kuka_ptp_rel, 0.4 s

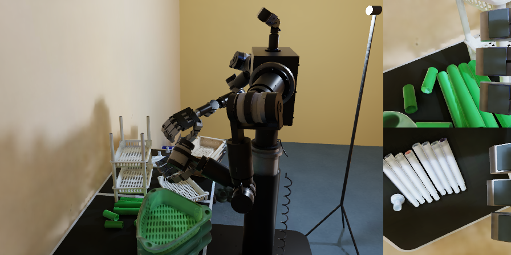R joints 105 -26 -130 -104 94 1 -79, 397 -267 196, 34 -41 -85, -92 -33 -22, 51, tips -112 -61 134, -114 -119 135, -90 -138 136, -67 -157 128. L joints -79 -82 -104 122 -53 -88 -61, 371 165 187, 72 48 -51, 55 -84 -2, 36, tips -111 66 130, -104 107 130, -80 126 132, -57 145 124. Camera 72 1489 920, 13 -93 -34, -99 -14 0

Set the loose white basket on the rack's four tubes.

R: PTP_REL {A1 21.92, A2 -2.01, A3 -13.83, A4 5.13, A5 8.58, A6 21.64, A7 -17.99}
R: GRIP(49.8)
L: PTP_REL {A1 5.22, A2 -5.42, A3 4.75, A4 -2.37, A5 6.82, A6 9.78, A7 1.99}
L: GRIP(34.8)
